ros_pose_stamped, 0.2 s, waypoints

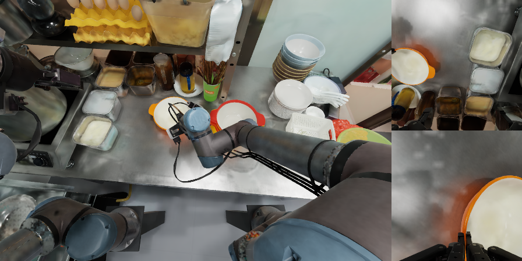R 424 60 86, 38 22 -90, 77 46 44, 4. L 380 362 426, 48 -1 -88, 0 100 -1, 87. Camera 74 3 769, 44 -1 -90, -1 -100 0
right_pose: {position: {x: 0.4242, y: 0.0602, z: 0.0864}, orientation: {x: 0.484, y: 0.846, z: 0.193, w: 0.114}}
right_gripper: {position: 0.0040}
left_pose: {position: {x: 0.3803, y: 0.3620, z: 0.4260}, orientation: {x: -0.002, y: 0.968, z: -0.005, w: 0.249}}
left_gripper: {position: 0.0870}

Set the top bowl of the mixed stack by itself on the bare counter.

right_pose: {position: {x: 0.4241, y: 0.0602, z: 0.0862}, orientation: {x: 0.485, y: 0.846, z: 0.192, w: 0.114}}
right_gripper: {position: 0.0279}
